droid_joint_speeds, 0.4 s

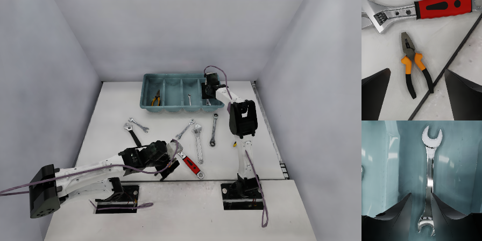R joints 13 138 111 -20 4 5, 590 -185 38, 68 7 -73, 10 -100 -1, 29. L joints -63 64 37 -25 0 -6, 121 59 85, 28 -56 -78, -85 -52 7, 85. Camera -109 9 852, 53 -2 -85, -2 -100 1

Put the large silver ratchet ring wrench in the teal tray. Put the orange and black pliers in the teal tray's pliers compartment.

[0.00, -0.01, 0.03, -0.04, 0.00, 0.01, 0.68, -0.01, 0.00, 0.00, 0.00, -0.01, -0.01, 0.08]
